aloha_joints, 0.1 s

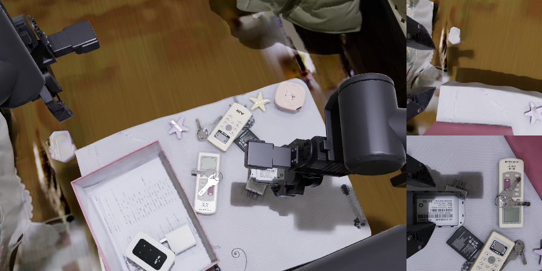R joints -35 -52 63 -131 -56 83 -9, 283 -152 74, 11 15 -98, 93 -37 5, 56. L joints -91 34 -111 -77 28 48 -55, 537 250 153, -1 0 -100, -98 -19 1, 58. Camera 159 55 905, 29 -9 -95, -29 -96 0
[-1.582, 0.593, -1.939, -1.338, 0.492, 0.840, -0.966, 0.54, -0.619, -0.910, 1.095, -2.280, -0.985, 1.442, -0.153, 0.52]

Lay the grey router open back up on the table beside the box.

[-1.582, 0.593, -1.939, -1.338, 0.492, 0.840, -0.966, 0.55, -0.483, -0.864, 0.941, -2.258, -1.267, 1.550, -0.508, 0.35]
